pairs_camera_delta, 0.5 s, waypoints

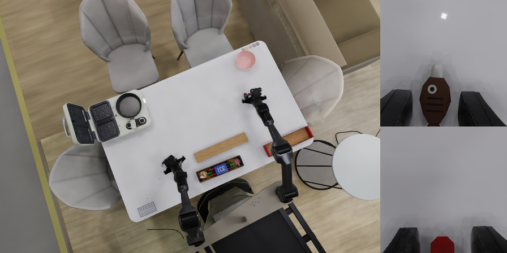R 389 -212 1526, -12 -54 83, 98 -18 2, 34. L -118 217 1467, -31 -30 90, 79 -60 7, 29. Camera 1497, -1 -15 -99

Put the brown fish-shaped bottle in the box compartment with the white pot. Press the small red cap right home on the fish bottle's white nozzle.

R: position x=+0 y=+1 z=+1 rotation rx=+0.1 ry=+0.3 rz=+0.2 grip=-18 | L: position x=+0 y=+1 z=+0 rotation rx=-0.3 ry=-0.2 rz=+0.2 grip=-17
